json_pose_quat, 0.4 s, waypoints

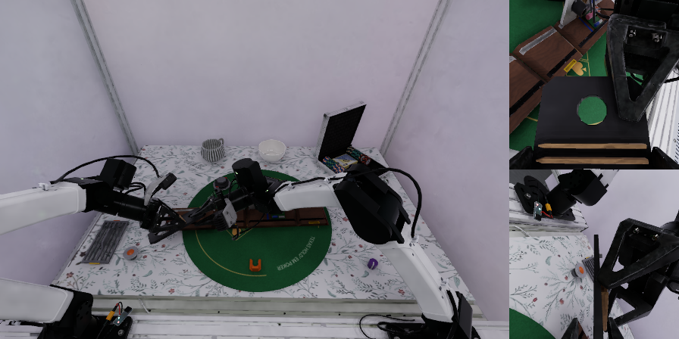R 234 167 136, -41 89 -19, 41 37 83, 23. L 237 222 130, 13 -82 -56, -69 -48 54, 89. Camera -167 -1 655, 76 2 -65, 2 -100 0
{"right": {"position": [0.234, 0.167, 0.136], "rotation": [0.301, -0.050, -0.771, -0.560], "gripper": 0.023}, "left": {"position": [0.237, 0.222, 0.130], "rotation": [0.408, 0.830, -0.302, 0.230], "gripper": 0.089}}

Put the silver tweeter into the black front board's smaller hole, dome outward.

{"right": {"position": [0.235, 0.168, 0.138], "rotation": [0.300, -0.050, -0.769, -0.562], "gripper": 0.019}, "left": {"gripper": 0.077}}
